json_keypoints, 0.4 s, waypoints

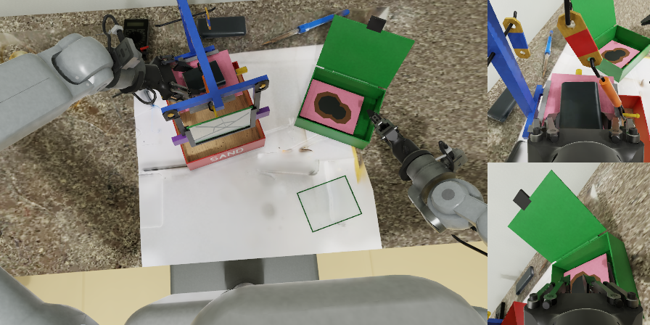R 453 -334 127, 82 25 -51, -28 -61 -74, 21. L 540 79 194, 23 -64 -73, -94 -34 0, 63. Camera 129 1 1044, 24 -2 -97, -7 -100 0
{"right": {"points": [354.5, -363.8, 188.9, 458.8, -321.4, 142.7, 447.4, -346.2, 112.2]}, "left": {"points": [512.1, 156.1, 282.0, 500.6, 65.5, 193.7, 578.8, 93.4, 193.9]}}

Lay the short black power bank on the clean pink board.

{"right": {"points": [354.0, -363.2, 189.2, 458.3, -320.6, 143.1, 446.7, -346.0, 112.1]}, "left": {"points": [512.4, 155.5, 280.5, 494.1, 62.1, 192.5, 586.4, 95.3, 192.7]}}
